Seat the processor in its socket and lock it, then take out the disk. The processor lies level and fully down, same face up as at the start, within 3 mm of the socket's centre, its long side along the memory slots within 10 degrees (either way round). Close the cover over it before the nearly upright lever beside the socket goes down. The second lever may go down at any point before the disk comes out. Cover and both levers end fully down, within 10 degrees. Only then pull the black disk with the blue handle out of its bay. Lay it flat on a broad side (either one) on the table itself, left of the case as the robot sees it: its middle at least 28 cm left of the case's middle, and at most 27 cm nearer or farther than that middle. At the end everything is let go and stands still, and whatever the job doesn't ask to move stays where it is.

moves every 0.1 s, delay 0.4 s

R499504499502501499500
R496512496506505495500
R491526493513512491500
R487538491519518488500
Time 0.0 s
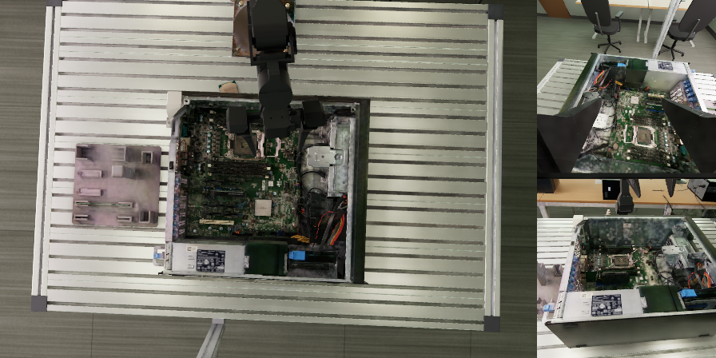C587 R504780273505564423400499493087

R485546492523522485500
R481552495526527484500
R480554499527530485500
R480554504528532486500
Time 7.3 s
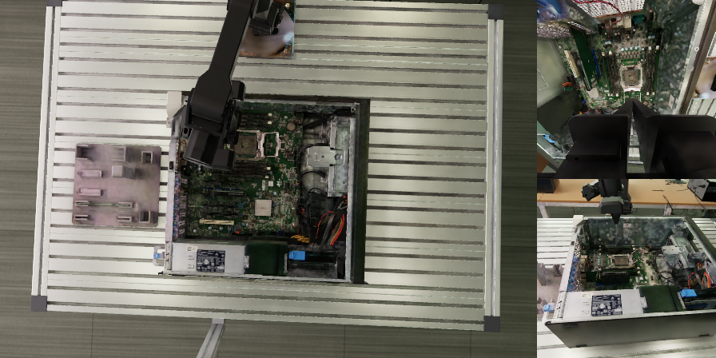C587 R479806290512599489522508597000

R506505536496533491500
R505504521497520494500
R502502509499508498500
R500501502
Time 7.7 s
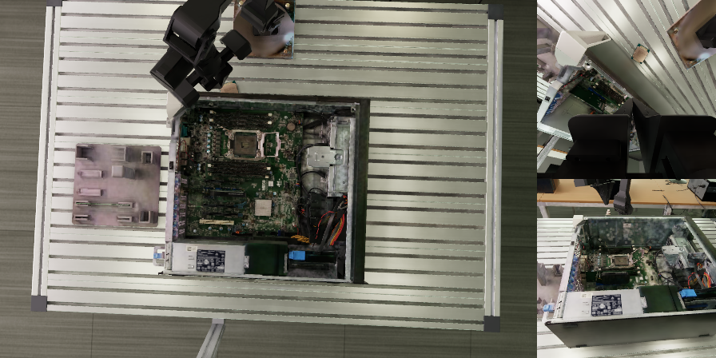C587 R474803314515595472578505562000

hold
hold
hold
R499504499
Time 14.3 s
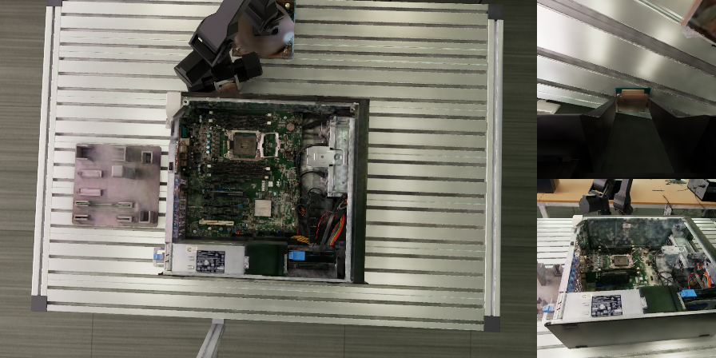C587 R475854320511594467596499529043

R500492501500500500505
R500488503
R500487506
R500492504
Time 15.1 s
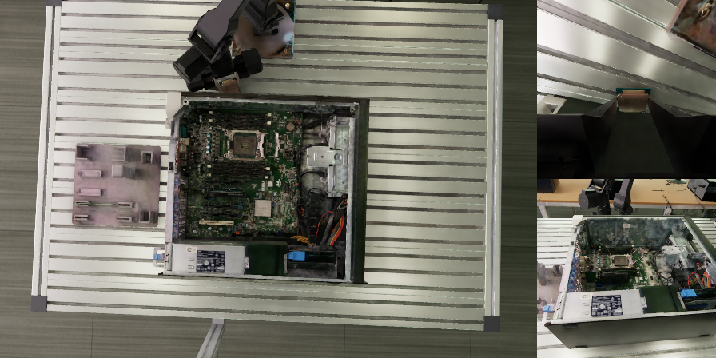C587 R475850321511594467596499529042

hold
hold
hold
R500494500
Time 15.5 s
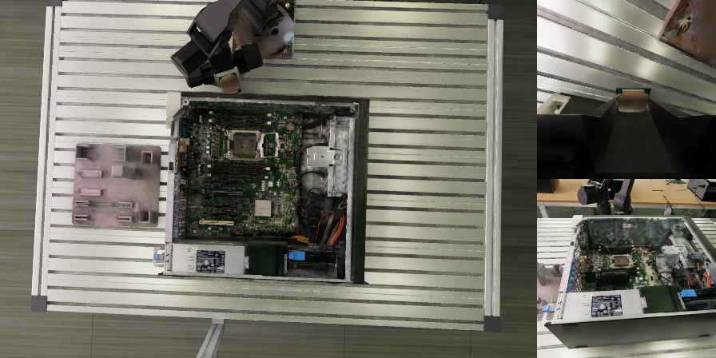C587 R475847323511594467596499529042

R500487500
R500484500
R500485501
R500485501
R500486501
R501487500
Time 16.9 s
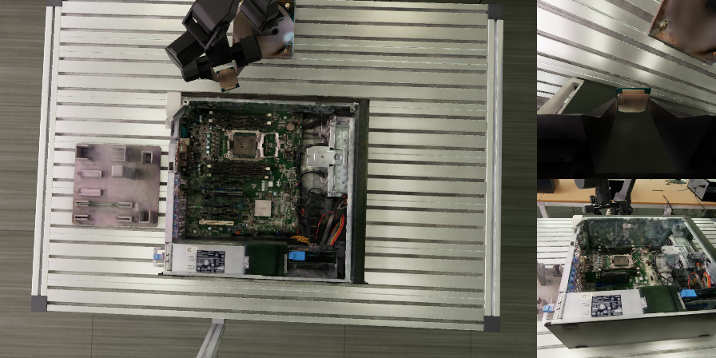C587 R475832323511594467596499529042

R501485501500498500500
R500485500500498500500
R500487500
R501487501499498501500
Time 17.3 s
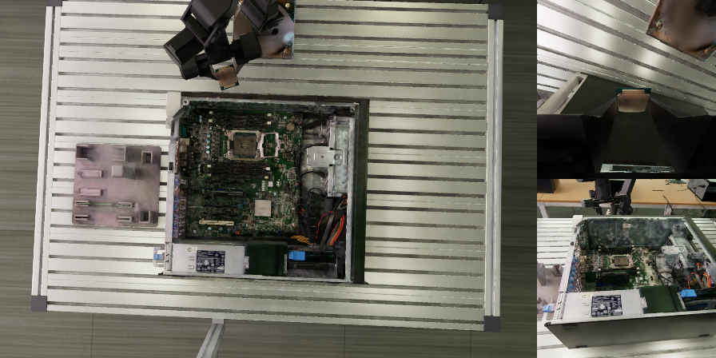C587 R475826323511594467596499529042

R500486500
R500485500499498501500
R501485500499497501500
R501485500
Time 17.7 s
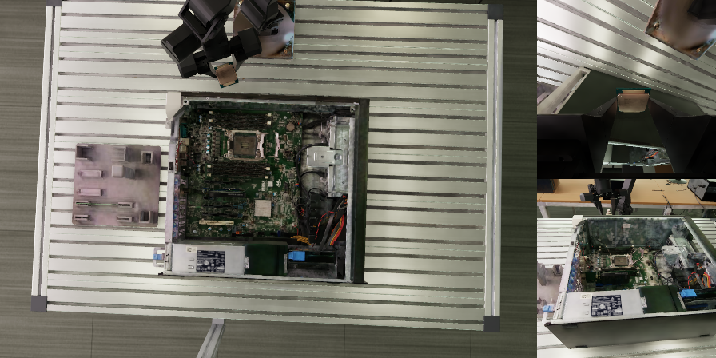C587 R475820323511593466595500532042

R500487500499498500500
R500487501499498500500
R500486500499498501500
R501485500499497501500
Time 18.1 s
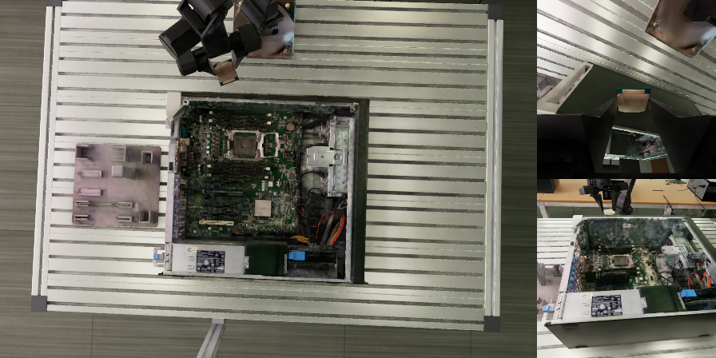C587 R475814323511593465594502535042

R501485500499497501500
R500485501
R500487500499498501500
R500494500
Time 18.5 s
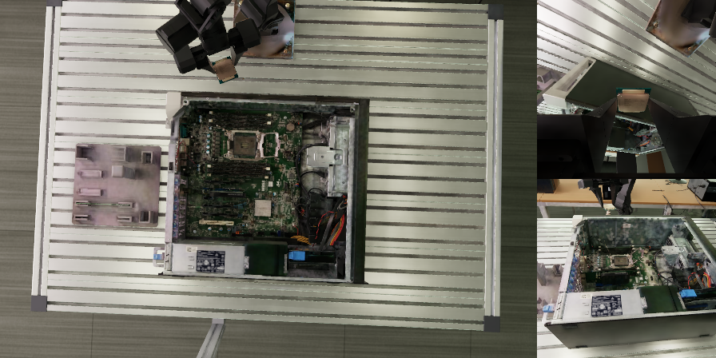C587 R475809323511593464593503537042

hold
hold
hold
R499499498501498500500
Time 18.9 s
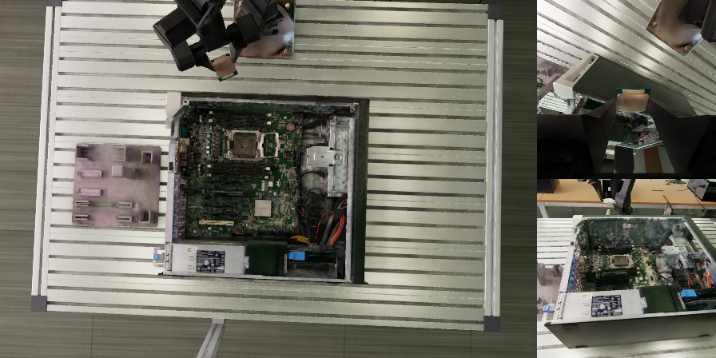C587 R475804323511592463592505540042

R497497490502491502500
R495495480503481505500
R495495469505472508500
R497497458506466509500
R501500450506461510500
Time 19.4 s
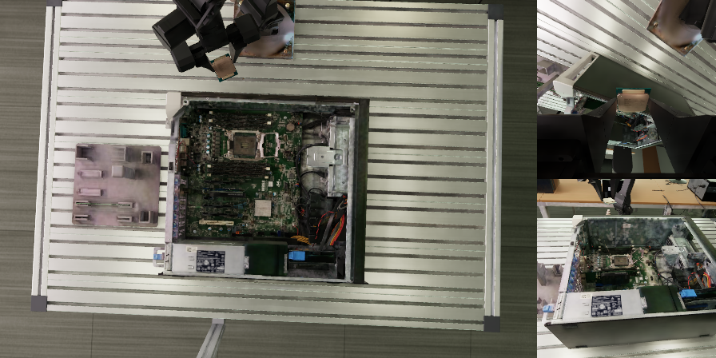C587 R475803322512592464590504543042

R508505444505459511500
R515509442505460511500
R521512446505463510500
R523513454504467508500
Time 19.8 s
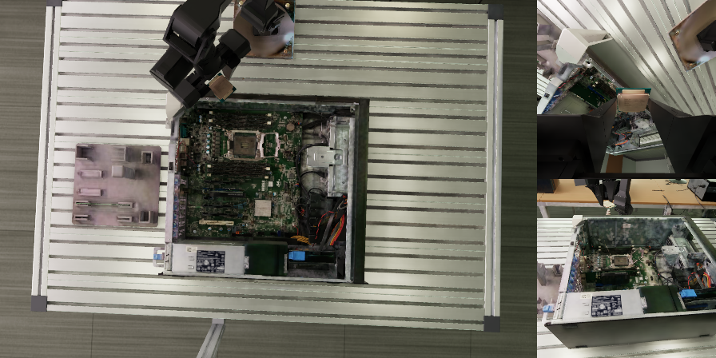C587 R474802309515596476565508575042

R520512464502474506500
R514508478501484504500
R506504492501494502500
hold
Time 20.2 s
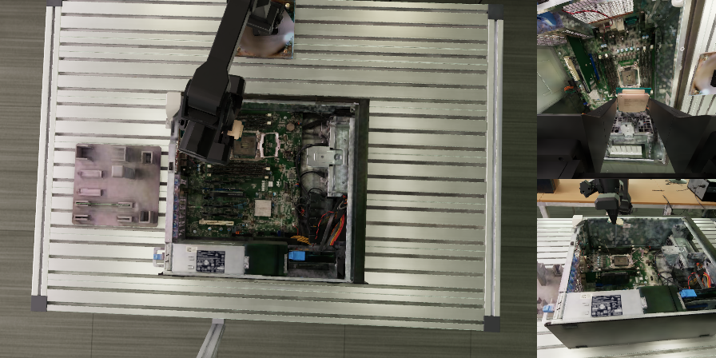C587 R481807287512599491515507599042

hold
hold
hold
R499518499504501496500
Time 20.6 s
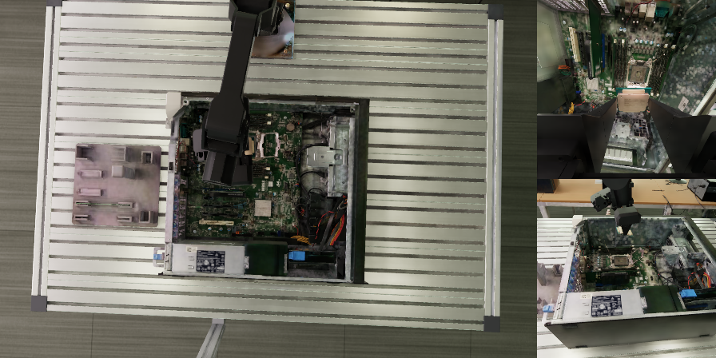C587 R486810279509599495495506600042

R499557501515504485500
R500587507522508476500
R502575510519508478500
R502534506508505489500
R501506501
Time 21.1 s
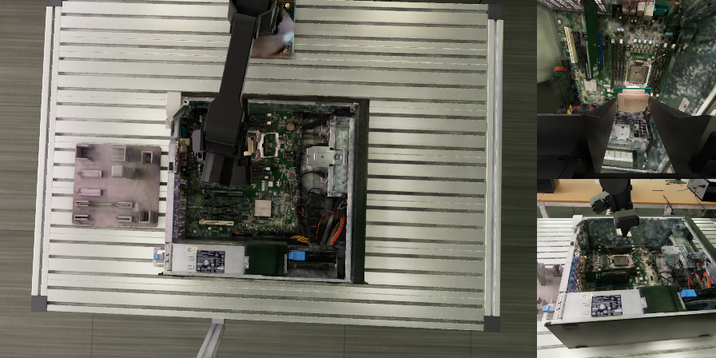C587 R485815280513599499497501600042

hold
hold
hold
R498503501
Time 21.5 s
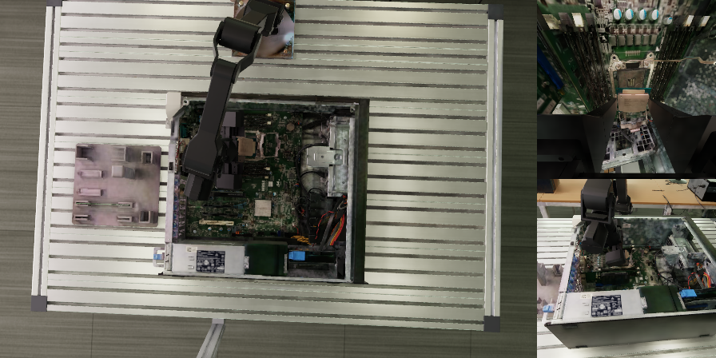C587 R485838282536592516504481598042

R497506501499499500500
R497508502
R498507502498500500500
R498507502
R499504501
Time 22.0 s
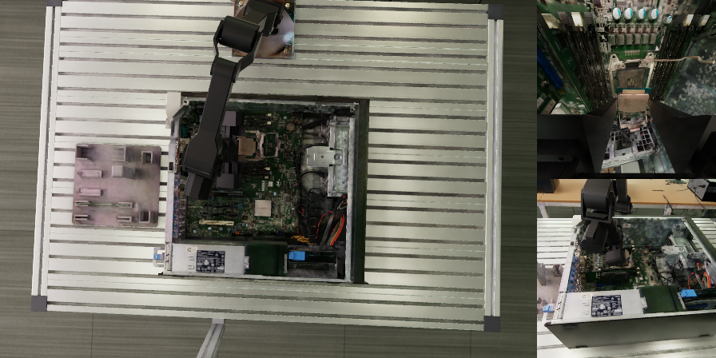C587 R485838283536592516504481598042

R499503501
R499504502499500500500
R500505502
R500505501
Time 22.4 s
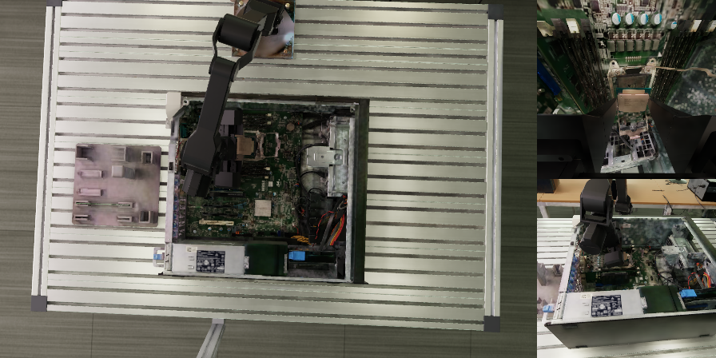C587 R484841283536592514504484599042

R500504500498500500500
R499505502
R499504501
R500503500
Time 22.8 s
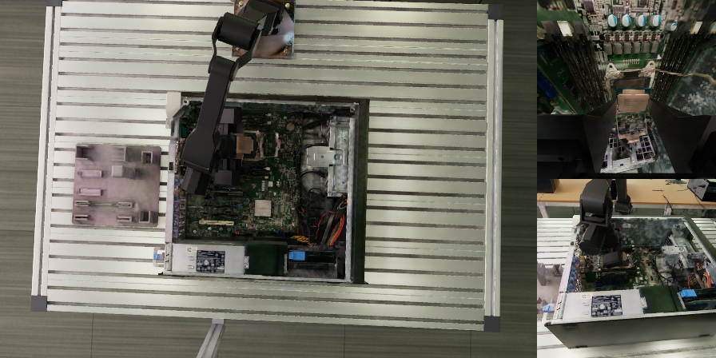C587 R484843284536592513505484599042

R500503501499499500500
R500504501
R500505501499500500500
R500505500
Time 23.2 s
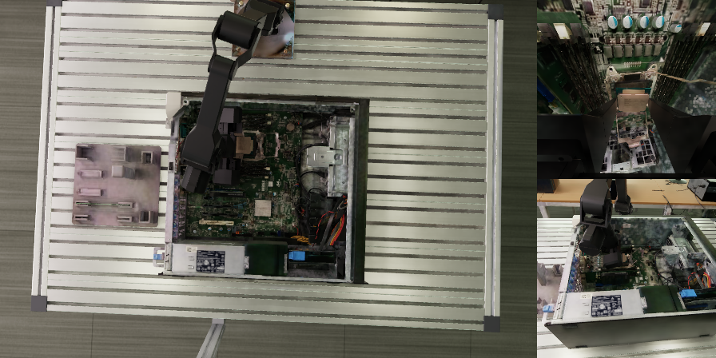C587 R484844284536593511505486599042

R500504500499500501500
R500503500
hold
hold
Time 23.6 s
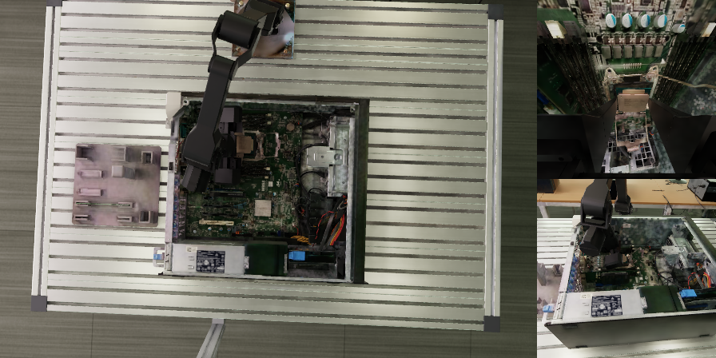C587 R484846285536593511504487599042

hold
hold
hold
R500500501500500500514
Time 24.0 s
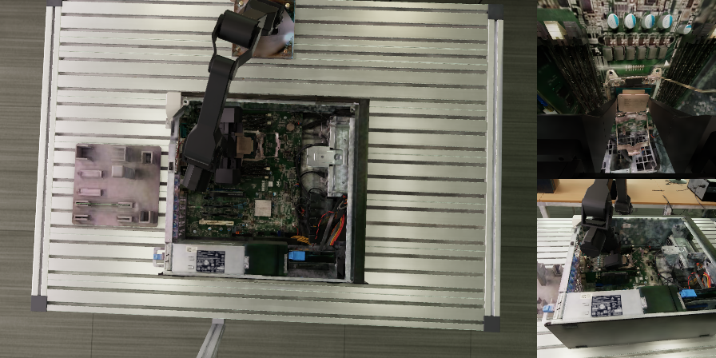C587 R484847284535593510504488599042

R501500500500500500512
R500499500500500500507
hold
hold
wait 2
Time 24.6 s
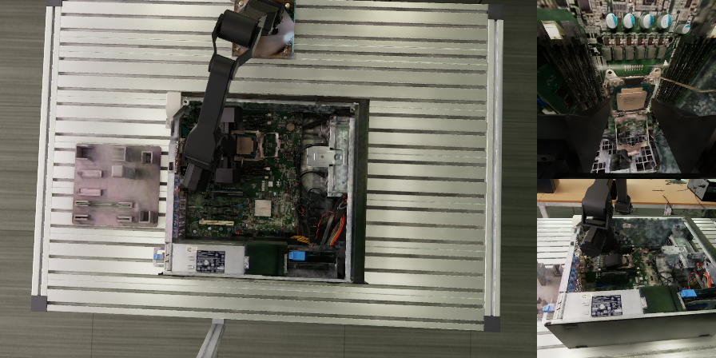C587 R484847284535593510504488599054

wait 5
R500495500
R500490498500500501500
R502493499502499506485
R503497500503499511485
R503499501504499513483
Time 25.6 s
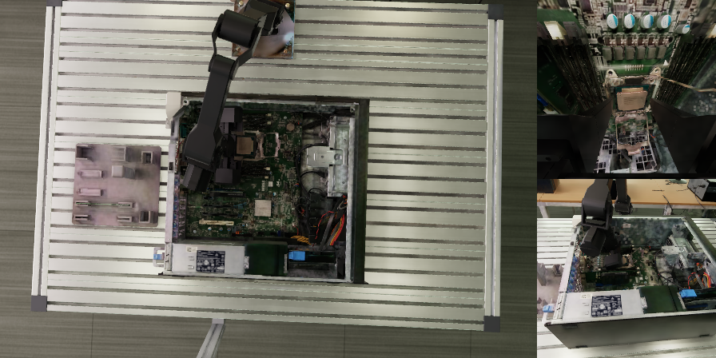C587 R484847284535593510504488599053

R503500501503499512491
R503500501504498513481
R503501500504498513495
R503501501504499512481
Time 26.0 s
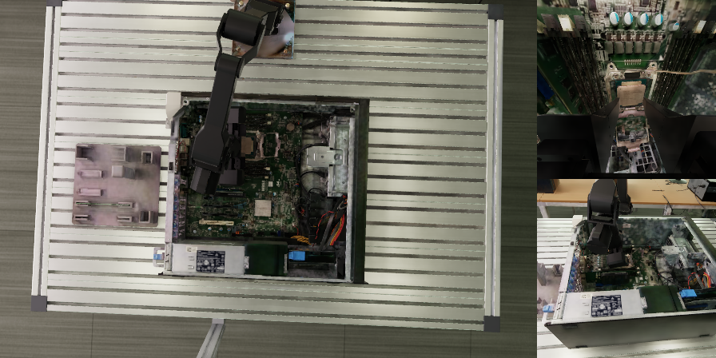C587 R485844284526596513504485599032

R502502501503499511495
R502504500501499506500
R501505500
R500506500
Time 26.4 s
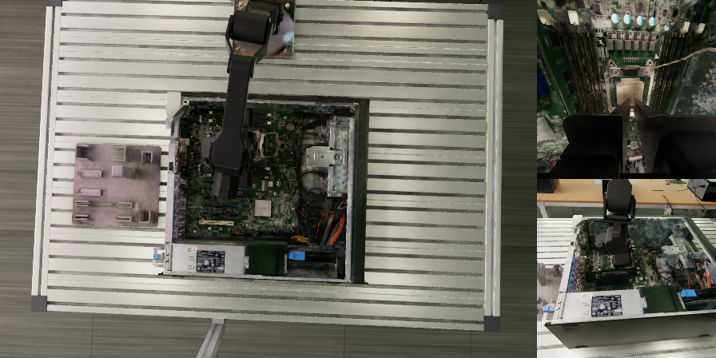C587 R486844285509598518504481598003

R500504500
R500504500
R500504499
R500503500
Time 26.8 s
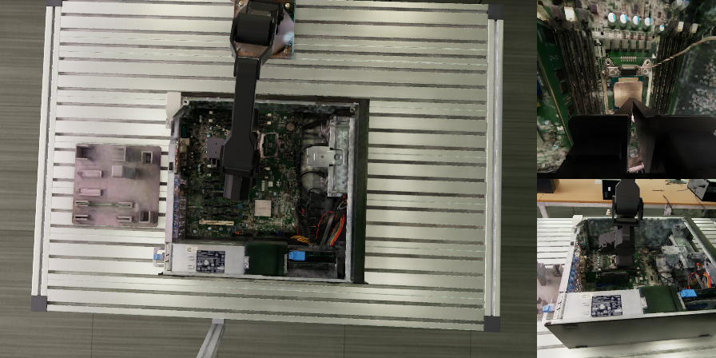C587 R486846285501598521505479598000

R501503501
R502504501
R503503502
R505503503
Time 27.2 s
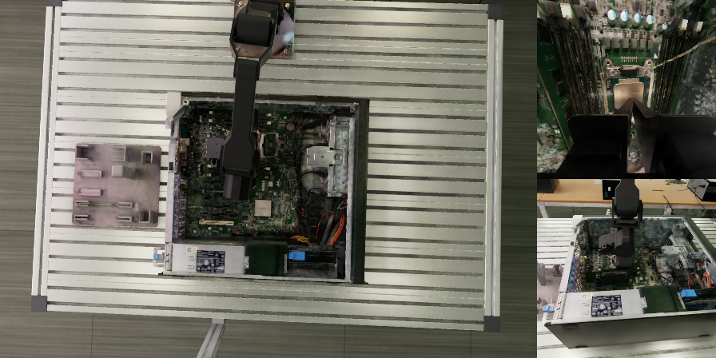C587 R486847285501598521505479598000

R505504504
R506504505
R505503505
R505502504
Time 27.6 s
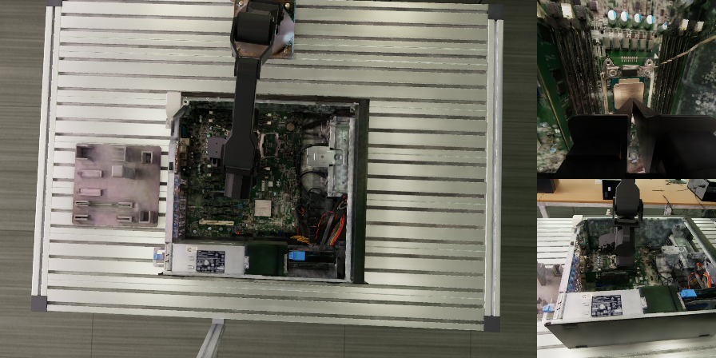C587 R487847285500598520504480598000

R504502503
R503503503
R503503502
R503503502
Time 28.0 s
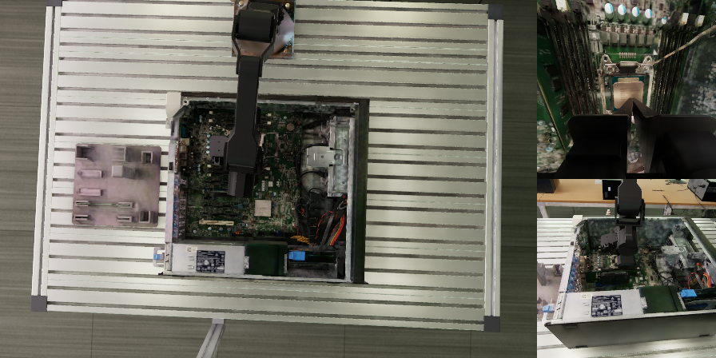C587 R488847286500598519505481598000

R503502502
R503503502
R503503502
R503502502
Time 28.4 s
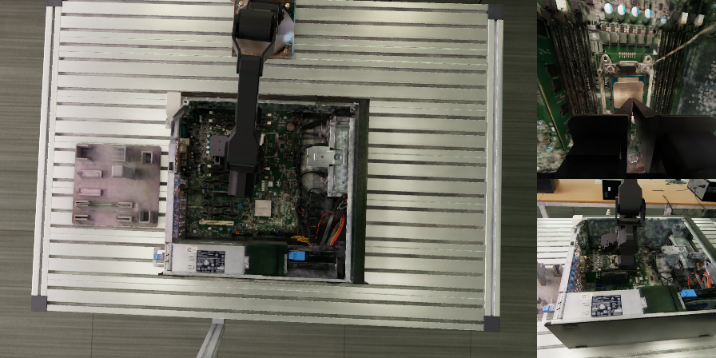C587 R488847286499598519505481598000

R503502501
R503502502
R503502502
R503503502
R503502501
R502498498
R501494493
R500492490
R498491490
R499490492497495501514
R500488493494491500513
R500490495495492500512
R501489497494491500512
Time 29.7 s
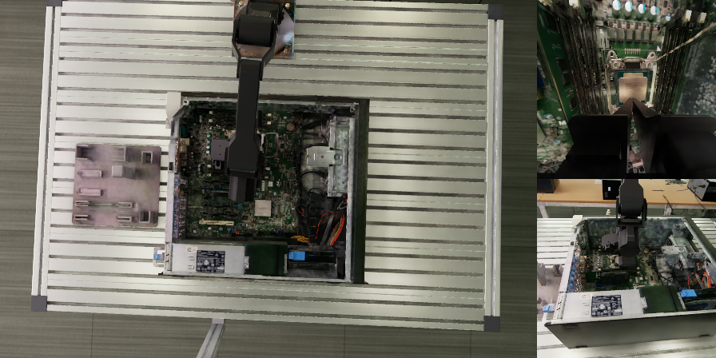C587 R489846284502598520505480598000

R502487496491488500517
R501490496493490500506
R501490497493490499514
R501488497492488499517
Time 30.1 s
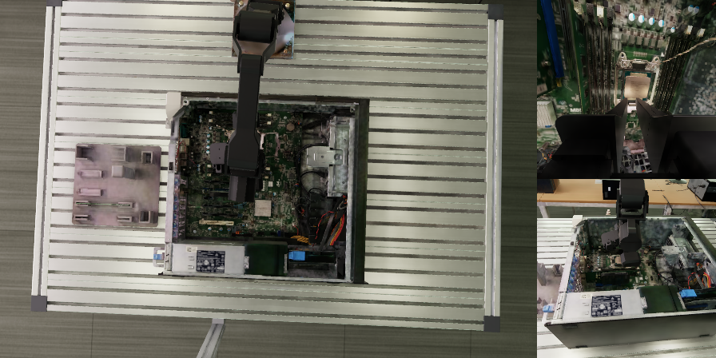C587 R489842282500599515495485599017

R501490497493490500505
R501497499497496500500
hold
hold
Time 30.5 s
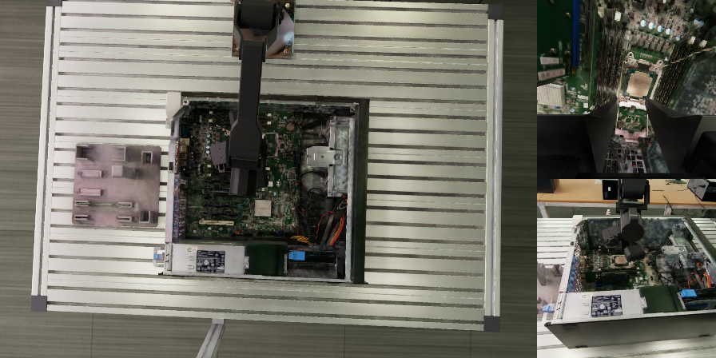C587 R489837281499600505480495598043

hold
R503497500500492501500
R508495500500485501500
R510494500500481501500
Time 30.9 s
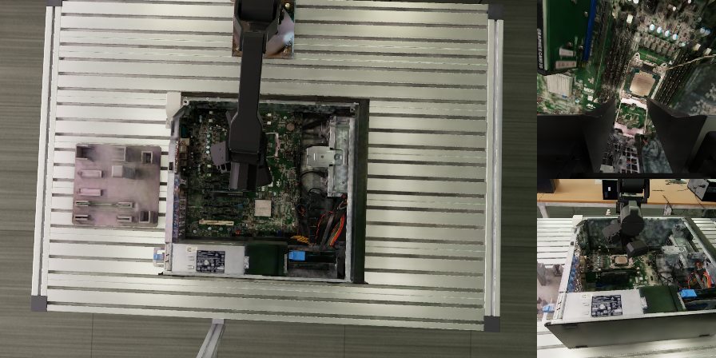C587 R489836280500600501474499596043

R511494500500481500500
R510495501500481500500
R510495500500481501500
R510496501500481501500
R511495501499481500500
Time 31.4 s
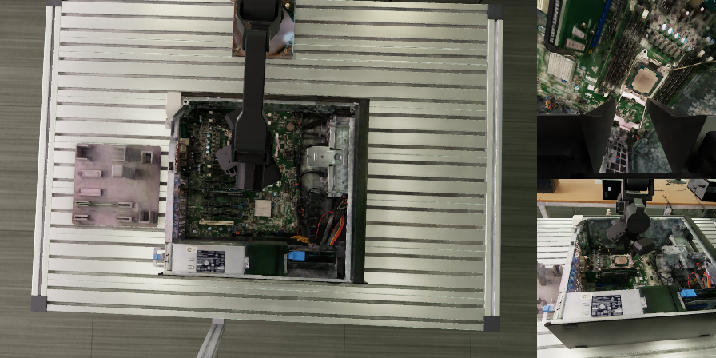C587 R492834280500600501455499589043

R512497502500481500500
R513498502500481501500
R513499503500481501500
R514500503500482500500
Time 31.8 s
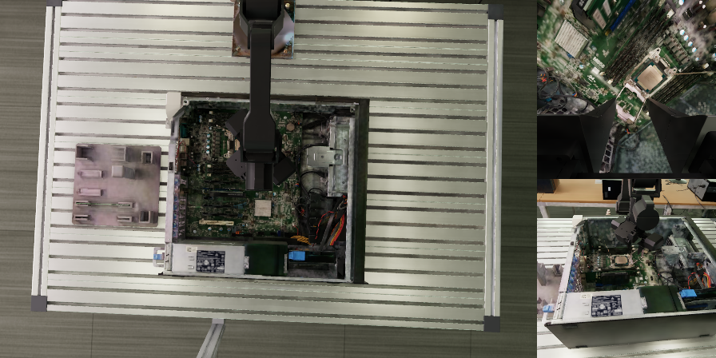C587 R496832280500600500433500575043

R514501504500482500500
R514501504500481501500
R509501503500488501500
R508502503500488500500
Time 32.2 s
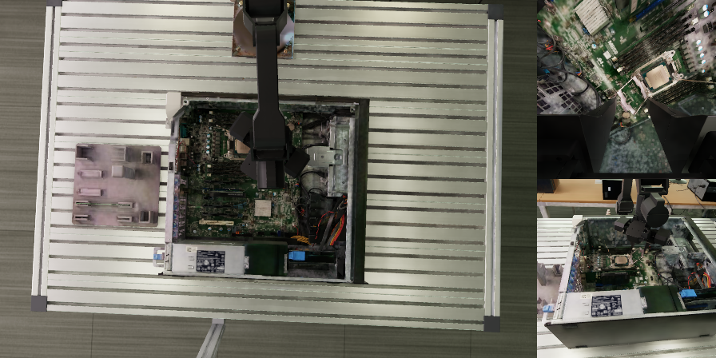C587 R501831282500600500416500555043

R509504503500485500500
R508509503500481501500
R504514502500481501500
R501509501500489500500
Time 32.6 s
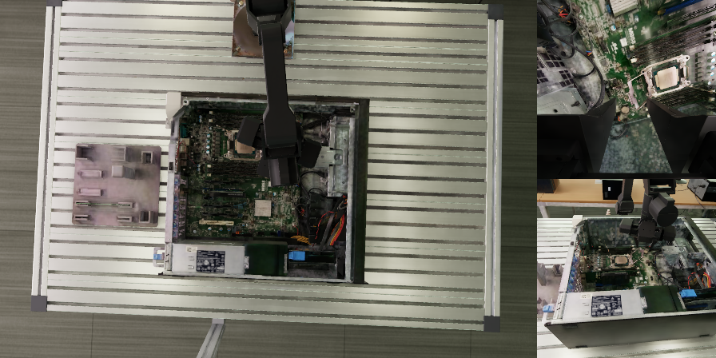C587 R506832283500600500407499536043

R495506501500493500500
R490505501500494500500
R490506501500494500500
R490501500499497500495
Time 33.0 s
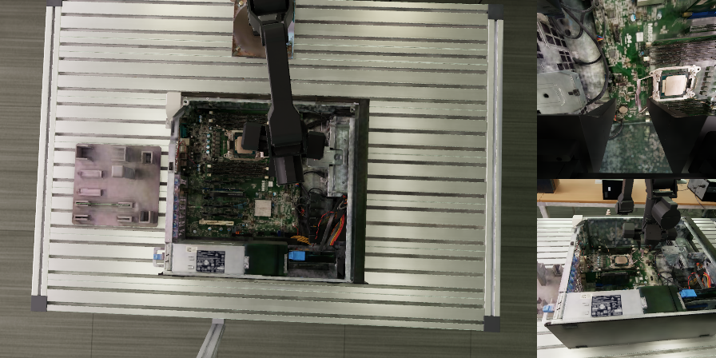C587 R508835284500600500401500512043

R488499500500500500495
R486498501
R485498501
R490499501
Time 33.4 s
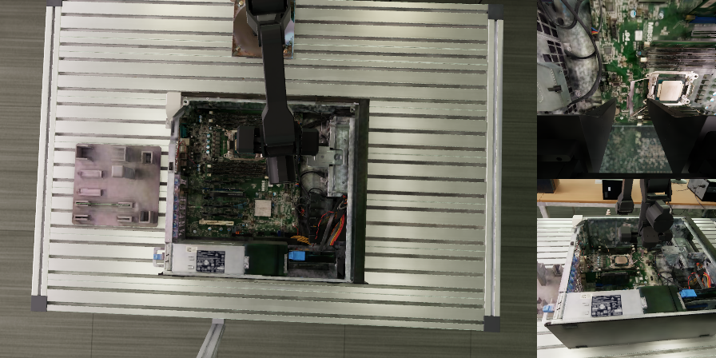C587 R505837284500600500400500505043

R490498500500500501491
R489497500500499501491
R485497500
R485498501
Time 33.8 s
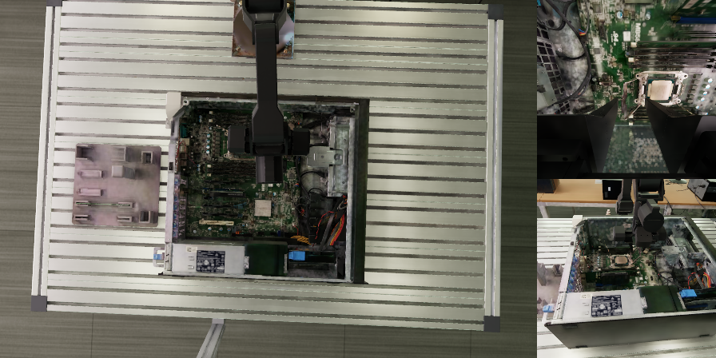C587 R499836285500600500400500505038

R490499500
R491500499
R488503500
R485505501
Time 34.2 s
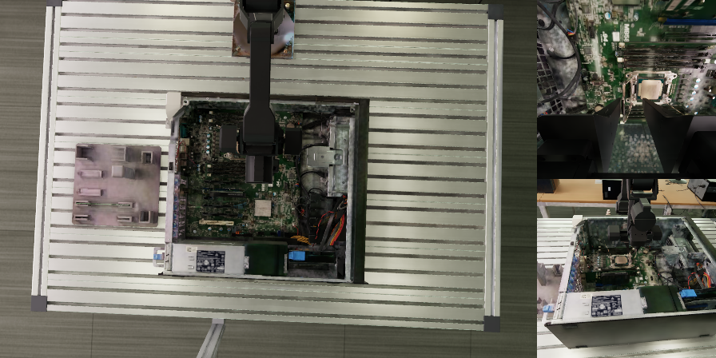C587 R494835285500600500400500505029

R486505501
R492503500
R493504500
R494506500
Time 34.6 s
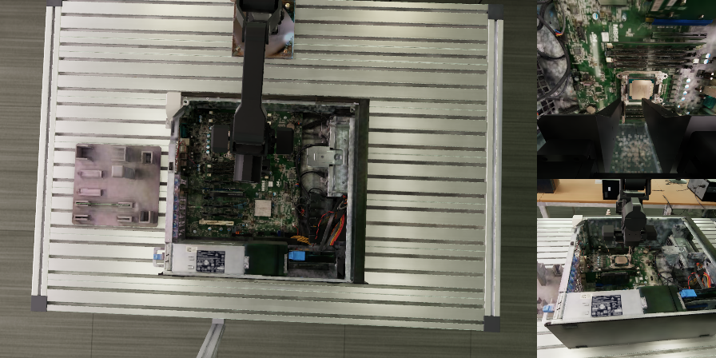C587 R490836285500600500400500505028

R492507500
R493507500
R494506500
R495506501
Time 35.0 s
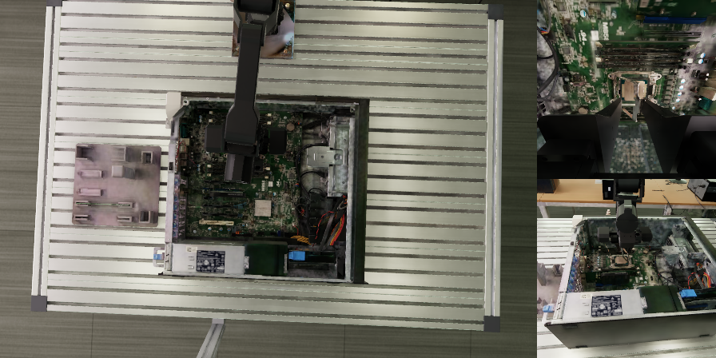C587 R486837285500600500400500505028

R495505501
R497503500
R497502500
R497502500
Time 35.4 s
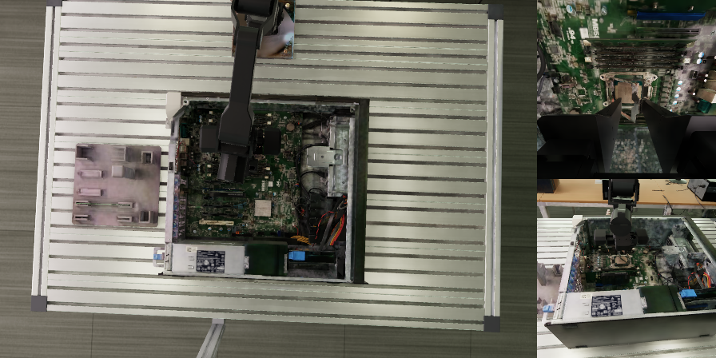C587 R484840285500600500400500505028

R496503501
R496502501
R496502500
R496502499
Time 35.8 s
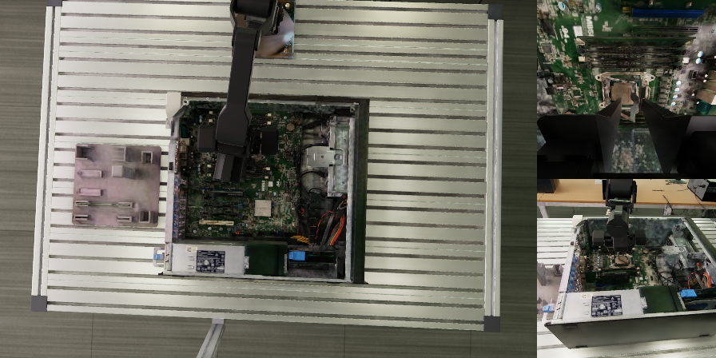C587 R482841285500600500400500505028

R495502500
R496502500
R496502500
R496502500
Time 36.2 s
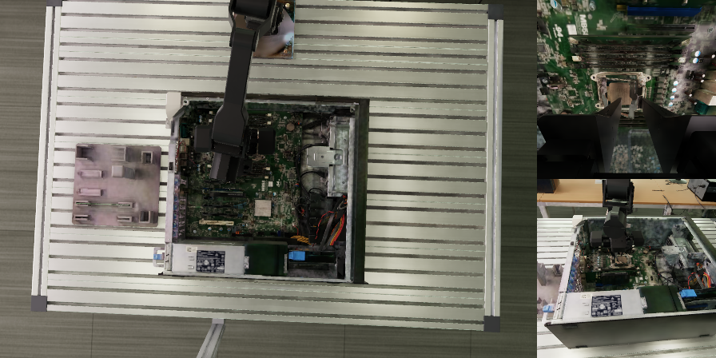C587 R480842285500600500400500505028

R495502500
R496502500
R498501500
hold
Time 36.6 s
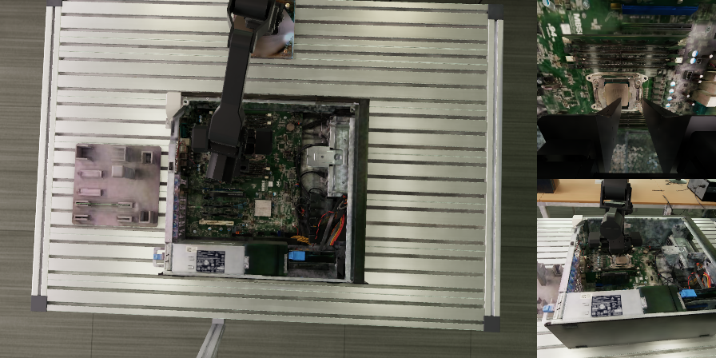C587 R479842285500600500400500505028

hold
hold
R499495502500500501529
R499489503499500501530
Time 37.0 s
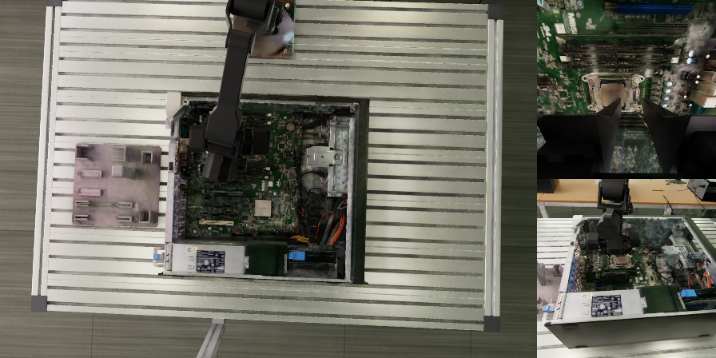C587 R477843286500600500400500505028

R498486504499500500516
R498485504
R498487504
R499489506500500500516
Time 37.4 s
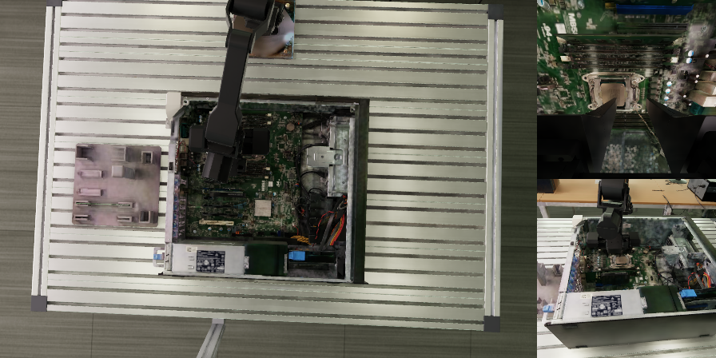C587 R477842286500600500400500505042

R499491510500500501516
R499490511500500500507
R500493509
R503497509
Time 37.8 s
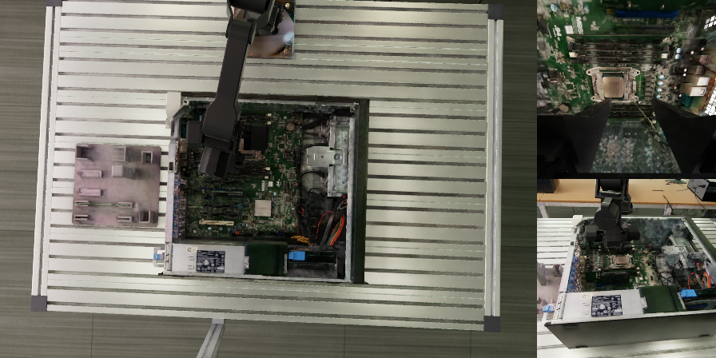C587 R476836288500600499400500505063

R506500512
R507501514
R510500507500500500493
R513500502500500500493
